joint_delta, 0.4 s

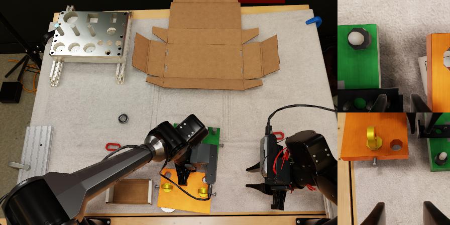R joints 28 47 -25 47 -32 -47, 128 -124 117, 8 64 -77, 99 -13 -1, 32. L joints -49 93 -51 44 11 46, 183 20 39, -4 -25 -97, -99 13 1, 19. Camera 11 33 853, 37 6 -93, 0 -100 -7

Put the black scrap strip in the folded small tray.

R500500500500500500499 L499500500500500500481
